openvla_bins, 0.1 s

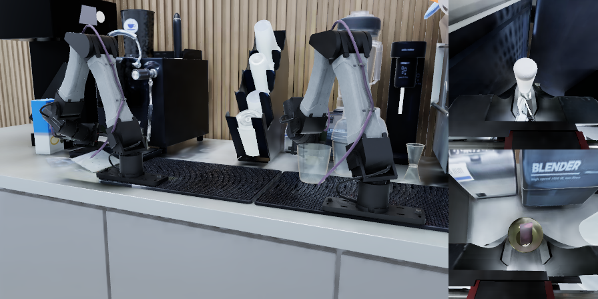R 295 18 1264, 49 19 85, 85 9 -51, 55. L -412 -31 1371, 42 24 87, 15 -97 20, 27. Camera 306, 0 -98 -21

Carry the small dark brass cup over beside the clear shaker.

128 128 128 128 128 128 40 128 128 128 128 128 128 0
